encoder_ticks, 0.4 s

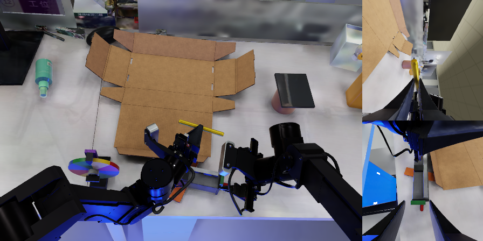R joints 8 94 59 -40 -39 -70, 307 -149 81, 8 65 -76, 99 -13 0, 48. L joints -51 116 55 64 -23 -88, 389 -73 158, 88 -47 0, 0 0 100, 10. Camera -4 -1 857, 51 -3 -86, 6 -100 7
2136,3121,2723,1595,1606,1257,48,1463,3371,2673,2777,1785,1047,10

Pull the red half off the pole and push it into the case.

2145,3125,2717,1615,1621,1273,3,1463,3371,2673,2777,1785,1047,0
